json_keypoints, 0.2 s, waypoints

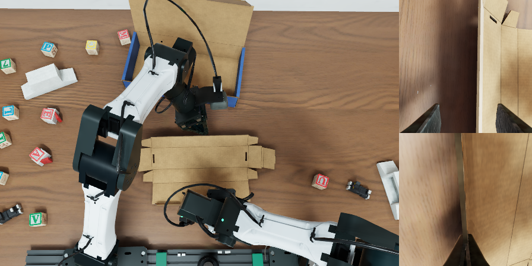R 142 -31 30, 32 0 -95, 95 3 32, 2. L 336 10 90, -31 -49 -81, -92 -5 39, 45. Camera 40 41 903, 32 -2 -95, 0 -100 2
{"right": {"points": [104.2, -30.7, 144.0, 131.7, -31.0, 26.7, 153.0, -30.3, 33.8]}, "left": {"points": [373.9, 69.8, 186.8, 306.1, 8.9, 102.2, 366.2, 11.9, 77.0]}}

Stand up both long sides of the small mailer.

{"right": {"points": [101.5, -31.1, 141.5, 128.8, -31.8, 24.2, 147.8, -31.1, 30.3]}, "left": {"points": [372.6, 68.0, 177.4, 302.4, 6.2, 95.6, 361.2, 8.2, 69.1]}}
